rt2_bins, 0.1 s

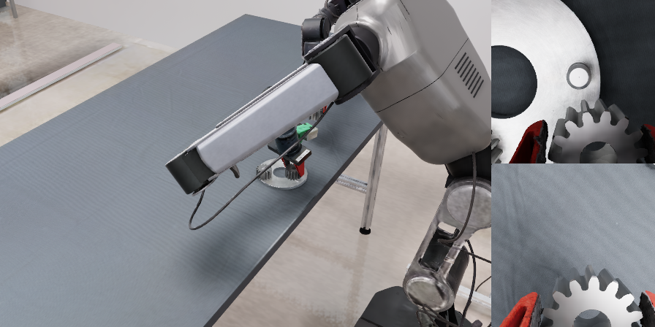R 211 -146 112, -19 28 -94, 83 56 0, 42. L 159 77 64, -9 -32 -94, -96 27 0, 42. Camera -337 1118 874, 43 -70 -57, -85 -53 0

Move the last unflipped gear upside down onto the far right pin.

0 128 128 128 128 128 128 184 128 121 128 128 128 128 183
